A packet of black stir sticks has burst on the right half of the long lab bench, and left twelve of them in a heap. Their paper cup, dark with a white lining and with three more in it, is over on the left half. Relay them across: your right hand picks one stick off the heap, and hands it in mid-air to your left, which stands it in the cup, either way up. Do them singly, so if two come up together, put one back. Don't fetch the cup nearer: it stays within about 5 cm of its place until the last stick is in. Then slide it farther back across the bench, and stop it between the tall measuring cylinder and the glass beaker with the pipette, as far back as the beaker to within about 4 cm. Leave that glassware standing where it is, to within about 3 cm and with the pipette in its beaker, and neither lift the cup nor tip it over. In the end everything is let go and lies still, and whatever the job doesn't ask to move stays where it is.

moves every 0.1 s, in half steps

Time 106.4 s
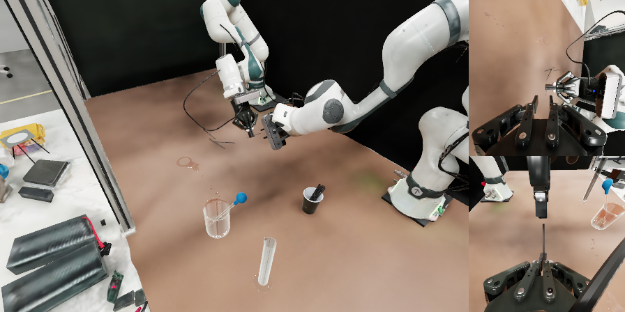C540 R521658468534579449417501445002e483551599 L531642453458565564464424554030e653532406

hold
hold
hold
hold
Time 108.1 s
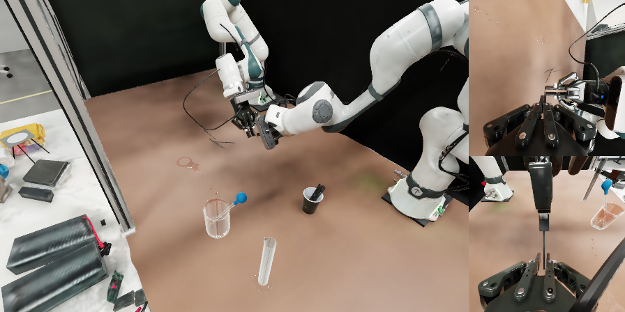C540 R521657469534579449417500445016e483551599 L527646458458566563464425555002e646535405

R462496550505500504500 L532472461487498495499
R457500558509498506500 L539474461484498494499
R462500550510498508500 L535482466486500493499
R464502546510500508500 L534486465487498492499
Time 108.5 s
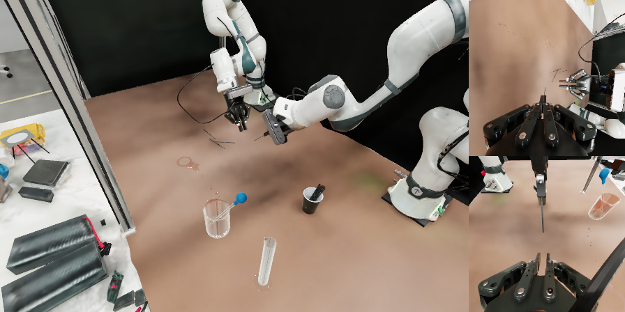C540 R511657481531583454417500444016e484547610 L534641450460574555460433562002e658531408

R460508549510500508500 L540488459487498492499
R453508556510498508500 L547486456486498493499
R467502537505498504500 L535488474491500497499
R469506536505498504500 L531492471489500495499
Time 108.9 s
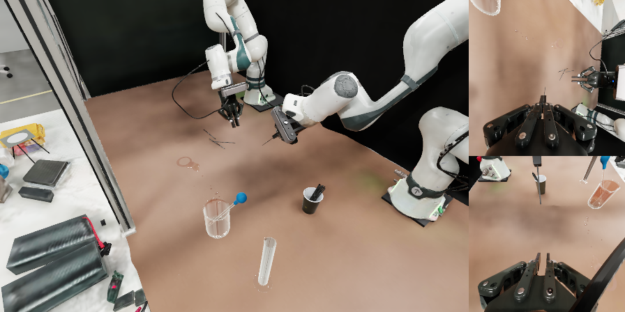C540 R503658489528587459417500444016e486544616 L541639443462579548458439567002e667529410

R465512541507498507500 L534496465488498493499
R449514554508498509500 L548492453486498493499
R466506535506500506500 L536490471491500497499
R472510533505500504500 L534496472489498495499
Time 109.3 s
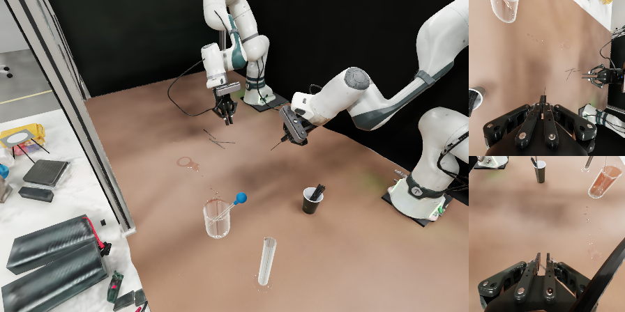C540 R495661499524590464418499443016e487543622 L548637435465584540455447572002e677529412

R465514538507498507500 L536498464488498493499
R449518554510498508500 L548496453486498493499
R466510535506498506500 L536494471489498495499
R470512530506498506500 L533498473489498495499
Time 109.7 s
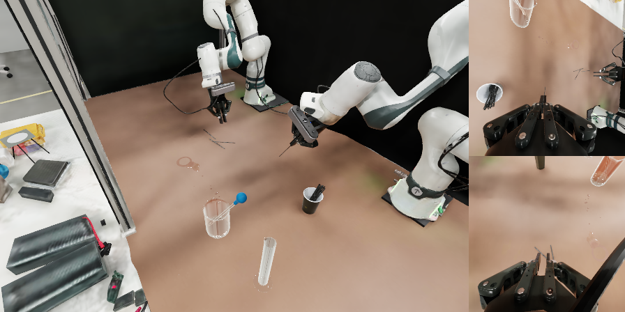C540 R487664507521593470419499442016e489542625 L555637428467589533452455575002e685530415

R465520538507498507500 L537502465488500493499
R450526551510500508500 L548498453486498493499
R465516534505500504500 L536496471489498495499
R469518529506498506500 L531498474489498495499
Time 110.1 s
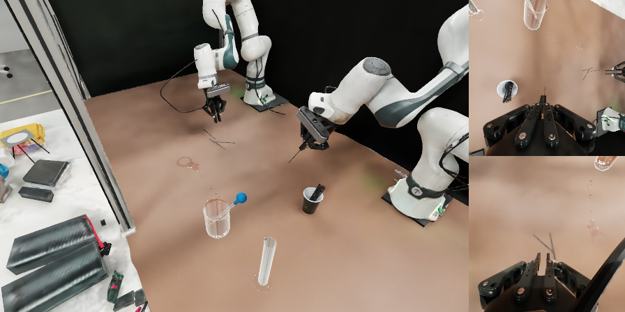C540 R480668516517595475419499441016e491541627 L563637421471592525450463579002e692531419

R463526535507498507500 L534504468488498493499
R449534546510498508500 L543502456486498493499
R469522529505498504500 L531498474491498497499
R472526524506498506500 L528500476488498496498
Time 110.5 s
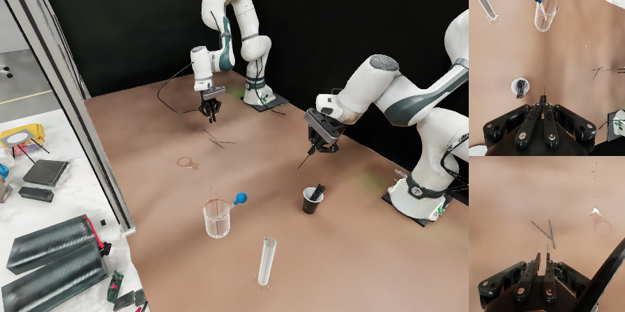C540 R472674524514597481420499440016e491540626 L569637415473595517449471581002e697533422

R467534530510498508500 L529504471484498494499
R462538533511500509500 L532502469483498492499
R471534522510500508500 L526500475484498494499
R478532515510498508500 L523502477486496493499
